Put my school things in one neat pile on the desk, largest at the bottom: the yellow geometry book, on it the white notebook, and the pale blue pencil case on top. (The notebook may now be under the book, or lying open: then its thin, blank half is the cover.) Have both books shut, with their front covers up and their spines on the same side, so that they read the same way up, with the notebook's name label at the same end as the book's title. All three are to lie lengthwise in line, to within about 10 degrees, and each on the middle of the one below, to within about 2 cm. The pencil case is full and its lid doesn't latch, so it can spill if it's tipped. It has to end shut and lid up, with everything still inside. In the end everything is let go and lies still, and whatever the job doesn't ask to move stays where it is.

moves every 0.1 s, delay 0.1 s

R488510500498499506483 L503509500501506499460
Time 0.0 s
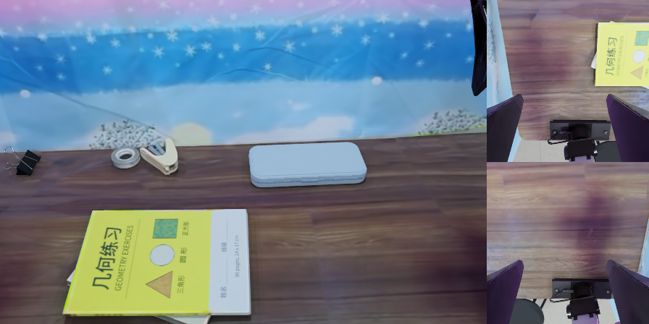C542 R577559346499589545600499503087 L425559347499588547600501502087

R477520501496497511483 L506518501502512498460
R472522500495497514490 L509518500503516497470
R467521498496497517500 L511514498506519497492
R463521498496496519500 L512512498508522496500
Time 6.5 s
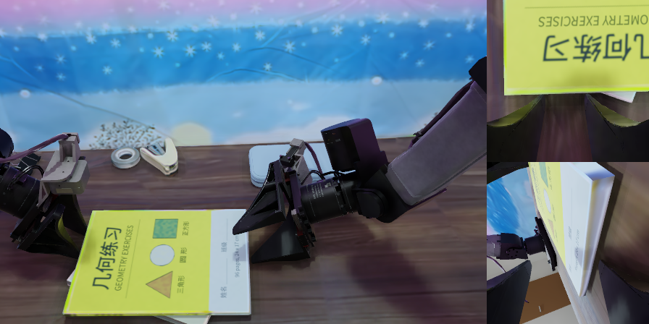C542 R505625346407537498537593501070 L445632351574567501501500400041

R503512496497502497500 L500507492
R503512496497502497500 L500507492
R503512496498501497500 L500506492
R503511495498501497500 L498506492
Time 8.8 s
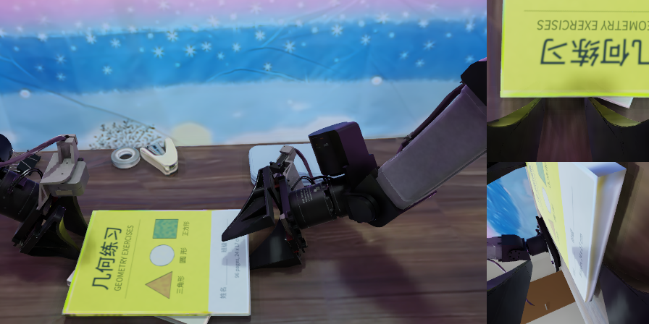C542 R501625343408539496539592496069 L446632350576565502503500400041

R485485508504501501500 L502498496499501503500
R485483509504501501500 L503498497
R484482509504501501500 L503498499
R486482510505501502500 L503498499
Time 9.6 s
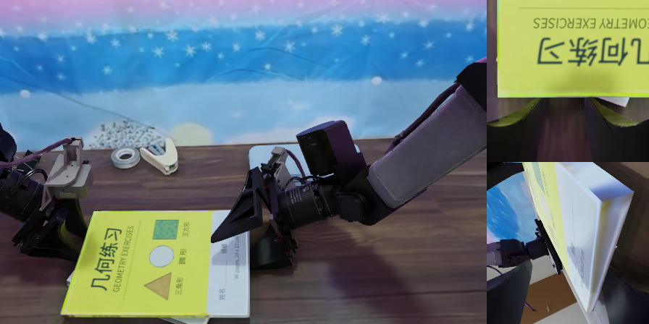C542 R498625342409542496542591495069 L446632349573568500501499400041

R483481510505500503500 L504497500
R484481510505500504500 L505497501
R484481510506500504500 L505497501
R484481509506500504500 L505498501
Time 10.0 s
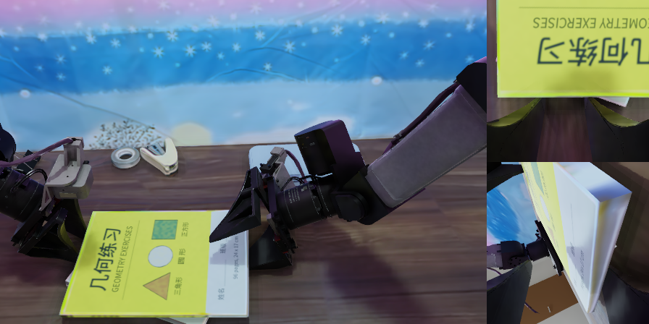C542 R498625342409542496542590493069 L446632349573569500501499400041

R484481509506500504500 L505498501
R484481509506500504500 L504498501
R484481509506500504500 L504498501
R484481509506499504500 L504498500
R484481509506500504500 L504498500
R484481509506499504500 L504498501
R484481509506500504500 L504498501
R484481509506499504500 L504498500
R484481509506499504500 L504498500
R500500500500500500500 L500500500500500500500
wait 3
R501495499504500502500 L499499500500500499500
R502491498507499505500 L498498501500500497500
R502487498506499504460 L498498501
R502483499504499502460 L498498501
R497472502504499503460 L497499504
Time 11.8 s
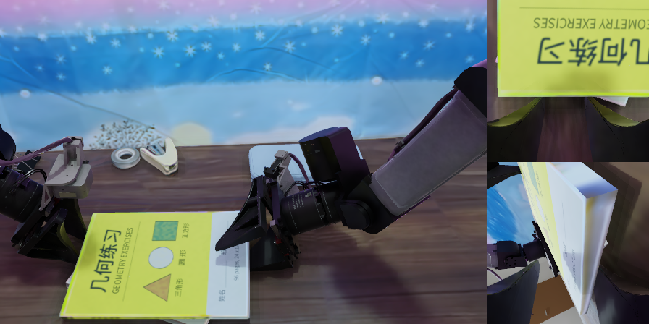C542 R499628341410543498543590494042 L446631348573568499502497400041

R491459506506498506470 L496499504
R490452507507498508476 L496500504
R488449508508498508477 L496500505
R488448509508498508479 L489496505
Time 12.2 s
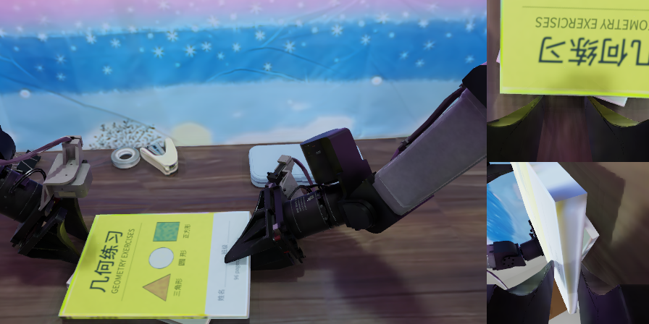C542 R500627340411545498545589493022 L446631348574567499502497400041

R487448509507498508480 L482493505
R487447510508498508480 L474482507503500501500
R488448510508499508490 L468477510505501503500
R490452510507499508490 L469480512507502505500
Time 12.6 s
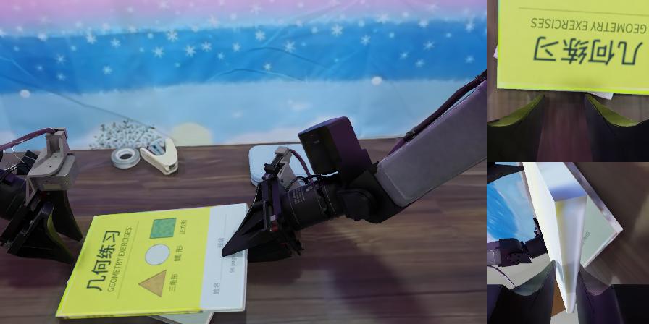C542 R499623339411545497545589493018 L444627346578563498503492400041

R491451510507499507490 L477491511508503507500
R492449509506499507490 L483499508506503507500
R492444509507499507490 L486500506504503507500
R493444509507499508490 L486501506504503507500
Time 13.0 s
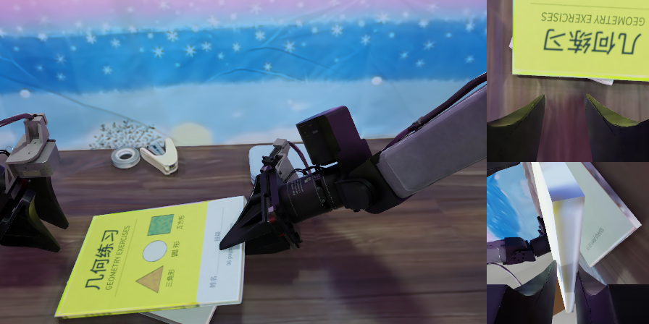C542 R498619340411545496546589493016 L440623348578562500503495400041

R495447509508500508490 L486501505504502507500
R495453509507500508486 L486501505503502507500
R496455509507500507487 L487501504502502506500
R497455509506500507488 L490501503502502505500
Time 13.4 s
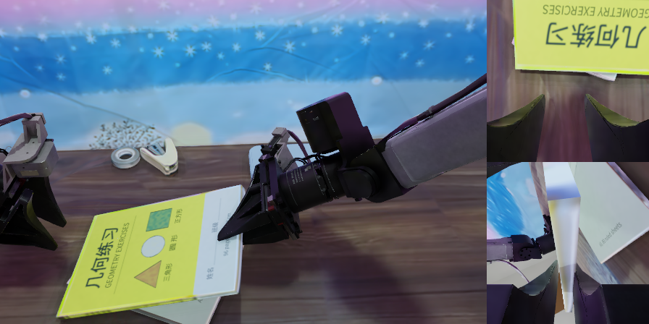C542 R498614340411545497545589494013 L439623349577564500503497400041

R498453509506500507490 L495502500501501503500
R498452509507500507490 L498502499
R498452509507499508490
R497454509507499508490
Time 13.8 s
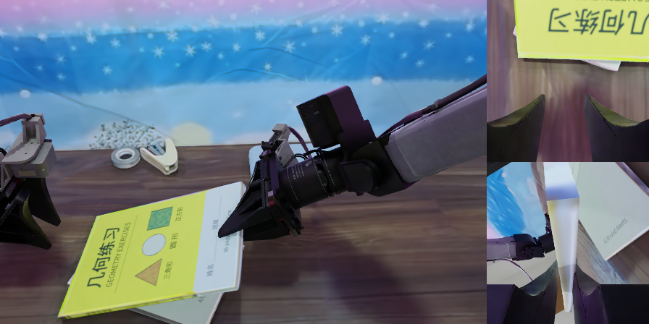C542 R498612339411545496546589493012 L437623349575566500502498400041

R497457509507499508490
R497459508507499508490
R497460508507499508490
R497460508507499508490
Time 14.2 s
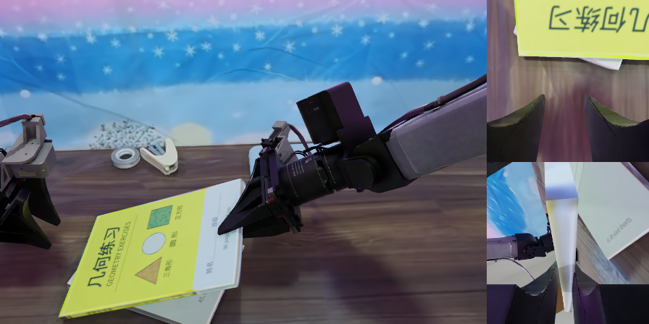C542 R498611339411545496546589493012 L437623349574567500502498400041

R497460508507499508490
R498464507507499507490
R500476506504500505491
R498480505504499505491
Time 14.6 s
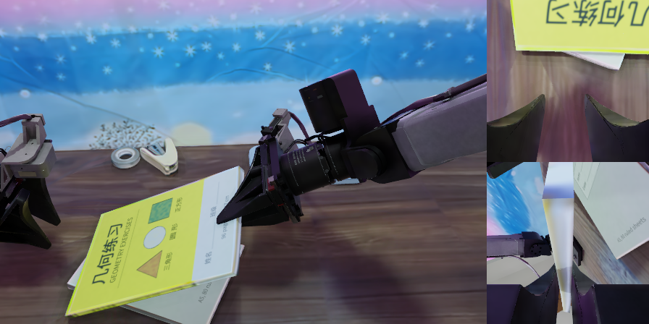C542 R498606341410543498543590496010 L437623349574567500502498400041

R497481503504499504491
R497484500503498504491
R498489499502498503491
R499496498
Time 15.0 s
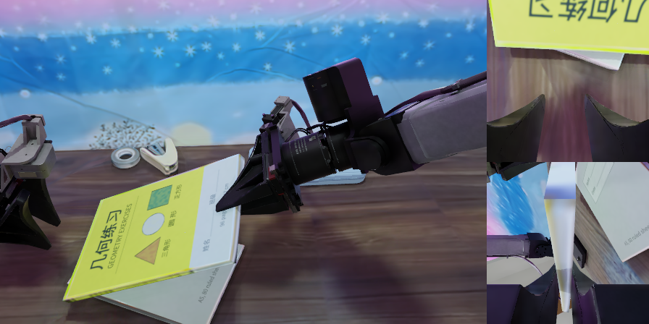C542 R497602342409541500541591499010 L437624349574567500502498400041

R500500497
R500501498
hold
hold
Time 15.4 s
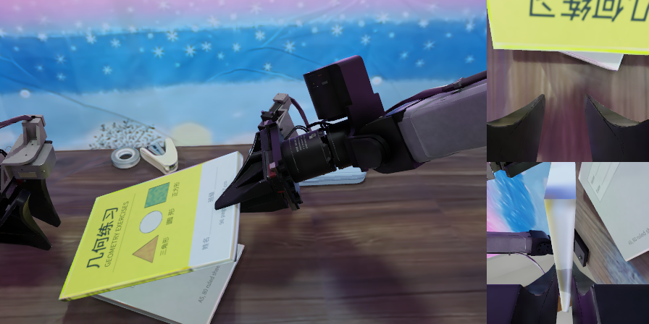C542 R497601342408539498539592500010 L437624349575567500502498400041

R500502499
R500502500
R500502500
R500502500
R500502500
R500502500
R514502495499503500491
R528501490499505500491
R534502487498506499491
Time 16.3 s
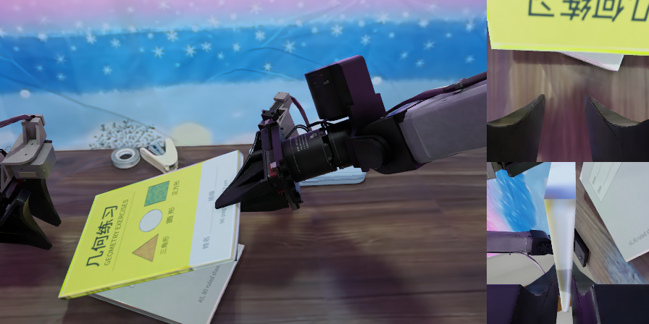C542 R499600342408539500539592500010 L437623349575566500502498400041

R538502485498506499491
R539504484498506499491
R536507483498505498491
R537508483498506498491
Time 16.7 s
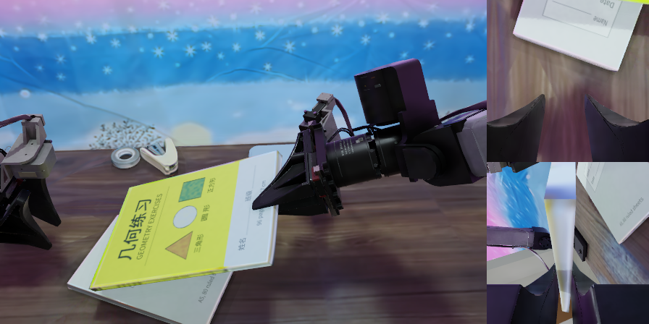C542 R511598339408538507538593497010 L437623349575566500502498400041

R539509481498505498491
R536510482497505498491
R536511482498504499491
R538511481498504499491
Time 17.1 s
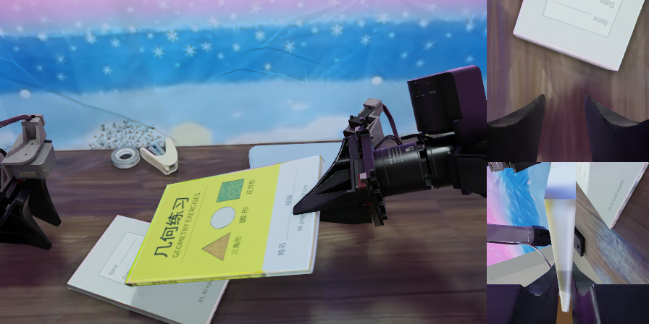C542 R523597336409538515538592494010 L437623349575566500502498400041

R535513481498504499491
R535512481499503499491
R537512479499503499491
R533513480499502499491
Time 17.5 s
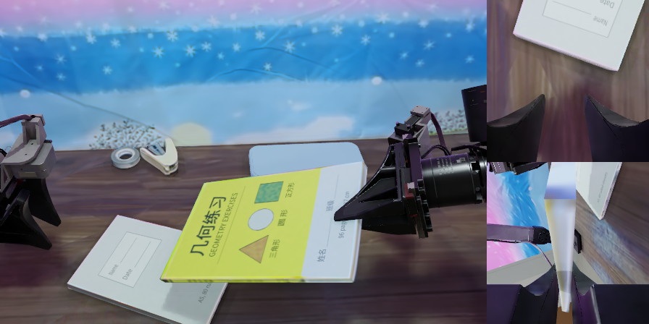C542 R535597332410539522537592490010 L437623349575566500502498400041

R533512480500502500491
R535513478499502501491
R531514479499501501491
R529518480502500501491
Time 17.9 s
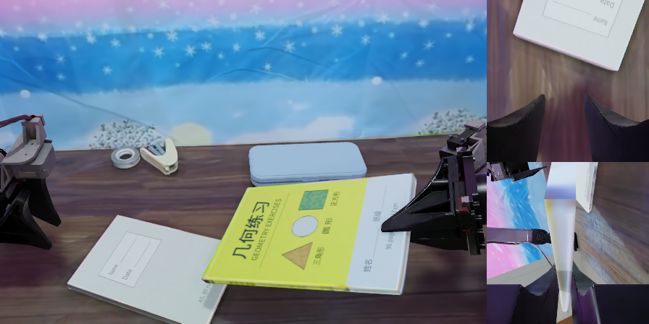C542 R548598329413540529537591485010 L437623349575566500502498400041

R529522479502499502491
R525522480503499502491
R512522484504496502491
R501523487503495503491
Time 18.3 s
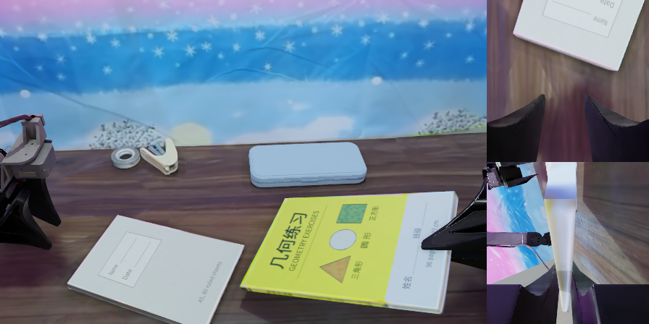C542 R559602326416542534539591483010 L437623349575566500502498400041

R496523487499495505491
R495523487496497506491
R495521487494497506491
R494519487493498506491
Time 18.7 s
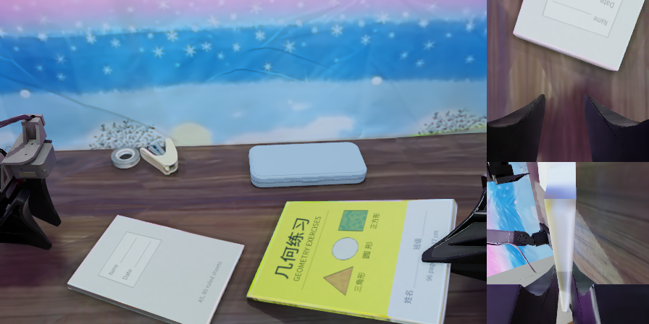C542 R560607326416541535541591490010 L437623349575566500502498400041

R494522487493498506540
R494525486493498506540
R495529484490499505540
R496532483489499504522
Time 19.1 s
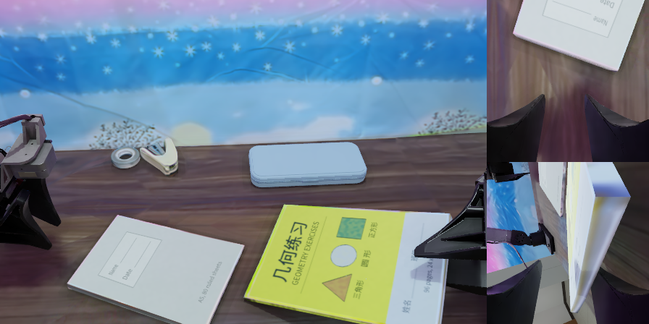C542 R559611327414538535538592494051 L437623349575566500502498400041

R496532484490499503516
R496532484490500502506
R496529483490500502500
R496527481489500502500
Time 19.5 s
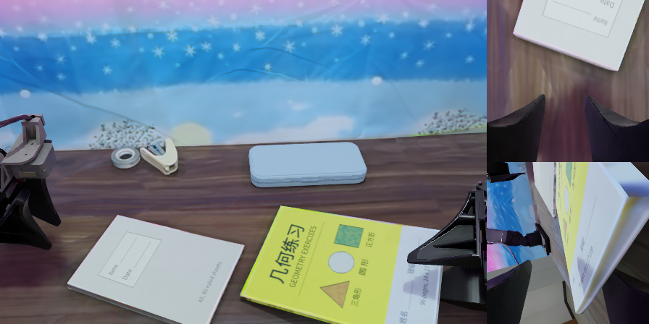C542 R559617327414537535537593495070 L437623349575566500502498400041

R496524481489500502500
R496521482489500502500
R503517480490500502500
R510515477490500502500
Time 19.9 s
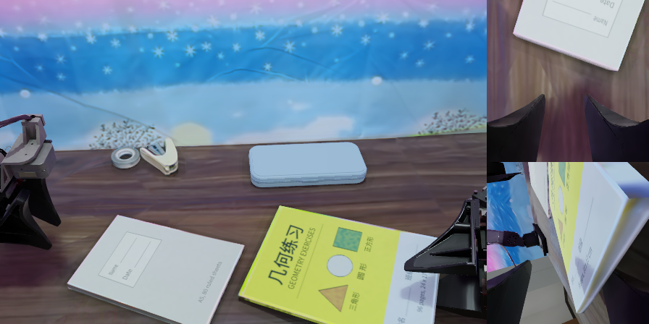C542 R559621327413537534536593492070 L437623349575566500502498400041

R515513479494499500500
R517509488502497498500
R515509490505496497500
R509510490505496498500
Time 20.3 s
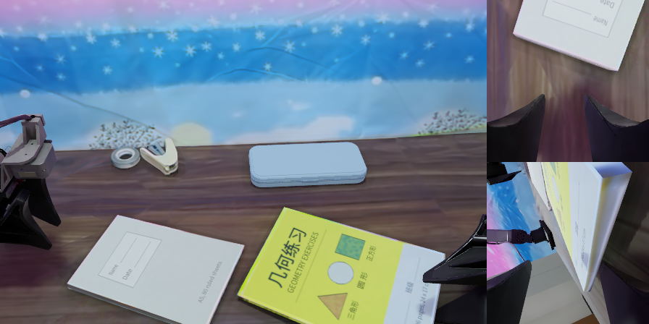C542 R565621323413538533534592482070 L437623349575566500502498400041

R506510488503496498500
R505509487499497499500
R506509486498497499500
R506510486497497499500
